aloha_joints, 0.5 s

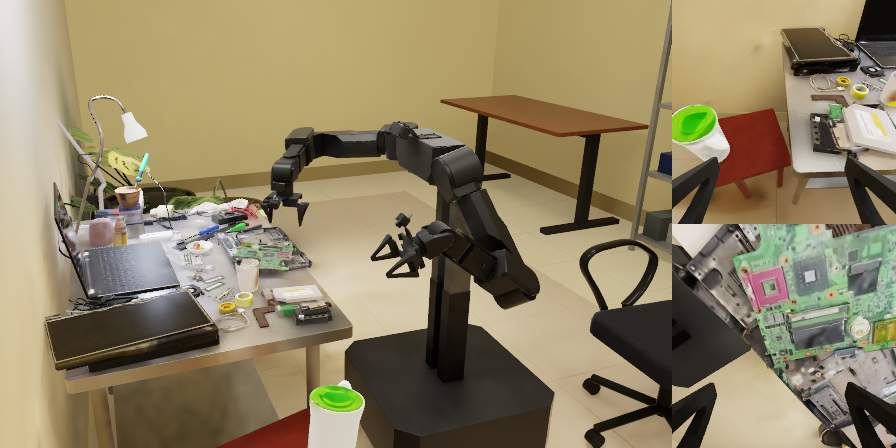R joints -82 38 88 -101 -83 -7 88, 546 -140 117, 1 1 -100, 83 -56 0, 99. L joints -17 -32 41 131 51 -3 -60, 431 410 174, 93 -1 -37, 0 -100 3, 99. Torso joints 140. Base. Camera 993 1726 806, -30 -89 -34, -95 32 0
[-0.290, -0.563, 0.709, 2.283, 0.892, -0.049, -1.045, 0.99, -1.435, 0.657, 1.538, -1.762, -1.456, -0.125, 1.534, 0.99, 0.140, 0.000, 0.000, 0.000]

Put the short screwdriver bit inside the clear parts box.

[-0.290, -0.563, 0.709, 2.283, 0.892, -0.049, -1.045, 0.99, -1.435, 0.657, 1.538, -1.762, -1.456, -0.125, 1.534, 0.99, 0.140, 0.024, 0.007, 0.000]
